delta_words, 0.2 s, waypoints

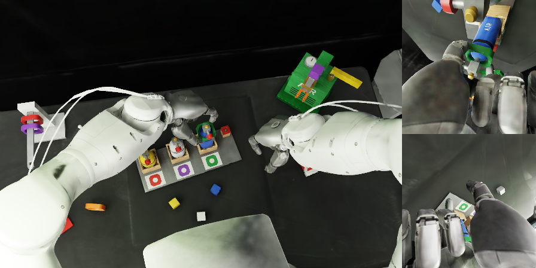R 168 928 253, 5 96 -28, 32 -28 -91, 41, tips -55 -70 201, -52 -119 200, -27 -76 100, -7 -79 93, 14 -82 85. L 5 909 328, 30 94 -16, 47 0 88, 51, tips -51 66 198, -50 128 198, -26 77 98, -6 78 94, 16 80 88. Camera 1028, 0 94 33, 100 0 0

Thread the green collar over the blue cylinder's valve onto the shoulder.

R right 0 open 2t500499500i500500500l500500500 L right 1 down 2 tipnear 1 close 45t500500500m500500500l500500500
